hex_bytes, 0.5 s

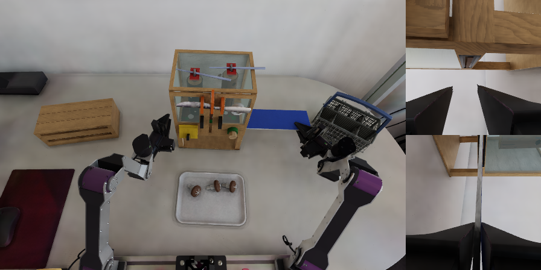R 386 728 497, -59 0 81, 0 -100 0, 6. L -135 723 520, 35 -1 94, 1 100 1, 37. Camera 848, 1 85 52, 100 -1 0

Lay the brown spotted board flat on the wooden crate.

847800839800800800FFF7E881080C7FC7FB809912
